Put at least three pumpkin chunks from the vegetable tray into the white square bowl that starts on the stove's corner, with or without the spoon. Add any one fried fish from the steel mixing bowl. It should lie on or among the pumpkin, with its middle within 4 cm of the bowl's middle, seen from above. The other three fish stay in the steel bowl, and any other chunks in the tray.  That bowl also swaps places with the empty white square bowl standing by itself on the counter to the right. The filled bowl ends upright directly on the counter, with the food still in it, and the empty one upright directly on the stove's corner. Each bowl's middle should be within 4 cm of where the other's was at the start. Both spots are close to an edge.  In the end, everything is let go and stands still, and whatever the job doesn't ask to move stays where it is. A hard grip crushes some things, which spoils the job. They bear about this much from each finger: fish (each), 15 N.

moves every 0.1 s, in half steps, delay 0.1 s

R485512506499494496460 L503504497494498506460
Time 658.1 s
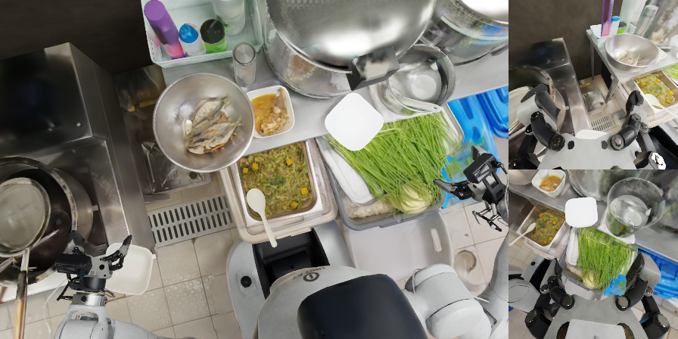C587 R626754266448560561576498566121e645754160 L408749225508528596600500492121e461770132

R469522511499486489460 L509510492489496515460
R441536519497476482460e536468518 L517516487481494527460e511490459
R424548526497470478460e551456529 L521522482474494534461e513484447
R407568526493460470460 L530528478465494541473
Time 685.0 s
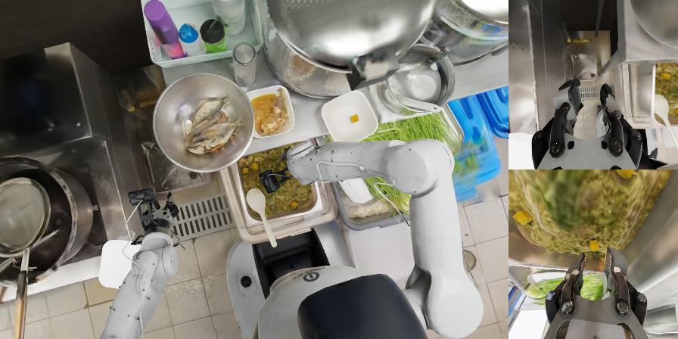C587 R530825272491599507453490588035e584701259 L432800244489574567597494522032e414719133

hold
R499514502503502499500
R501528503
R503532499
R502528501e474510496
R497526501e471506493
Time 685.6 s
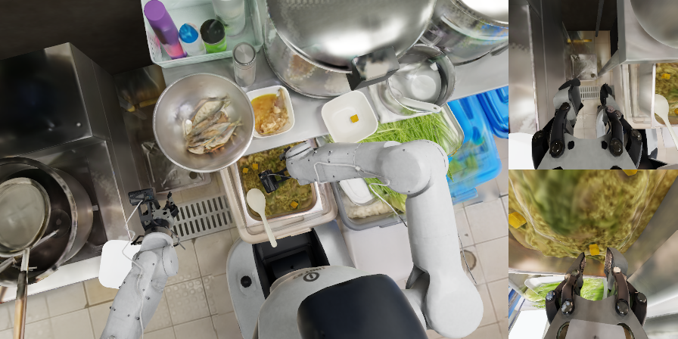C587 R530829272492599508454489588035e582704259 L432800244489574567597494522032e414719133

R501524503
R501514503
R501506498
hold
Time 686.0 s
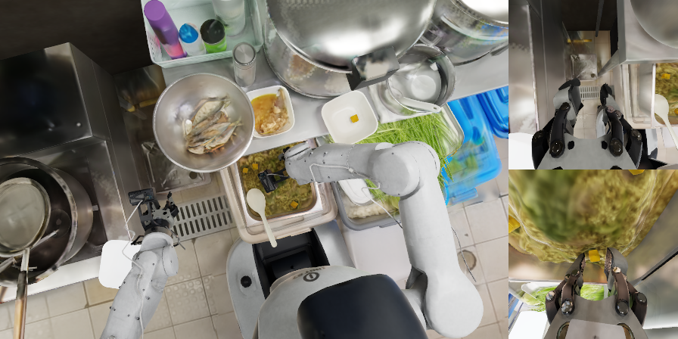C587 R530833272492599508454489588035e579705258 L432800244489574567597494522032e414719133

hold
hold
R501502498500500500474
R501502498500500500474
R502500501500500500483
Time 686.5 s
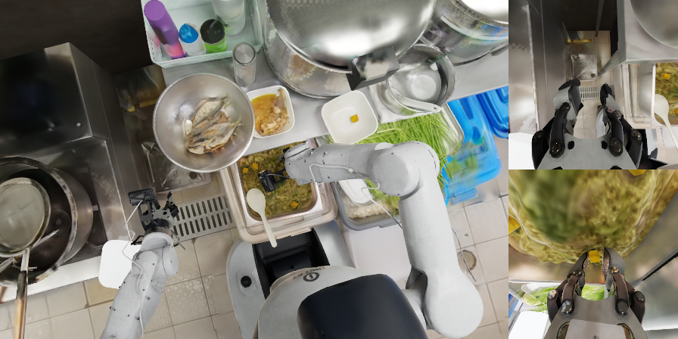C587 R530833272492599508454489588023e579705258 L432800244489574567597494522032e414719133

R502500501500500500491
R500500500500500500491
R500500500500500500491
hold
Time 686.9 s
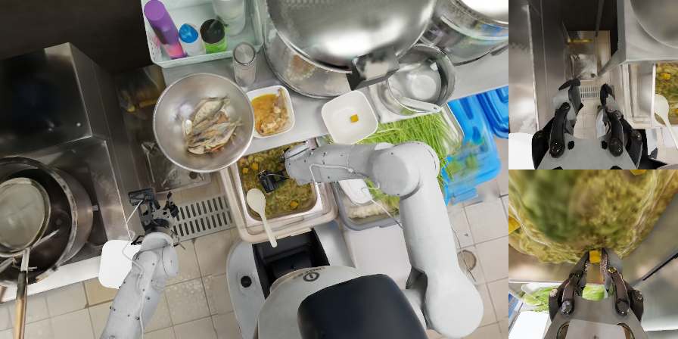C587 R530833272492599508454489588019e579705258 L432800244489574567597494522032e414719133

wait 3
R503478499
R505456497
R515426505
R523406512
R543396531503502503490
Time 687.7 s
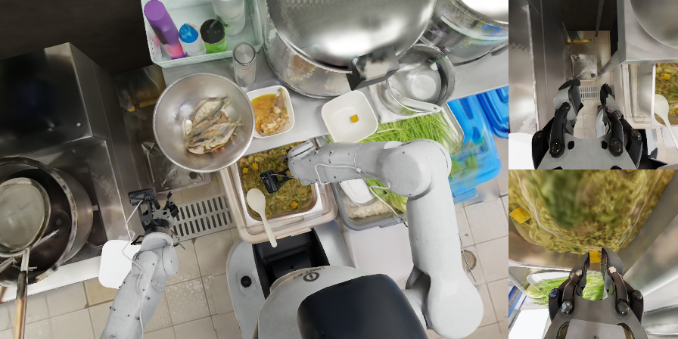C587 R532823272492599508454489588019e584697258 L432800244489574567597494522032e414719133

R556392541506502506490
R567392547506502506490
R567394545504502506490
R571402553504504506490
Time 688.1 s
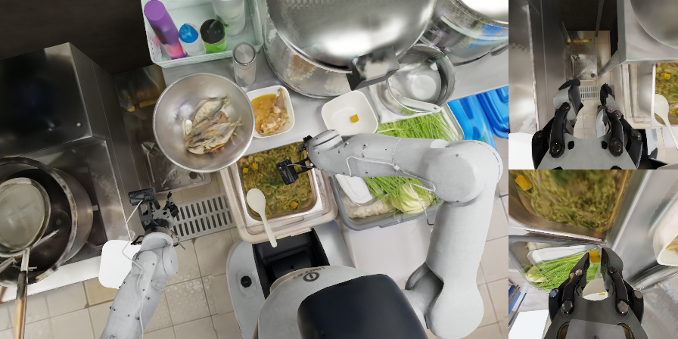C587 R542805278490599511454486588019e597682256 L432800244489574567597494522032e414719133

R576410557506504508490e605460463
R587444568503504505490e595492474
R596478574497506501490
R587518575498506499490
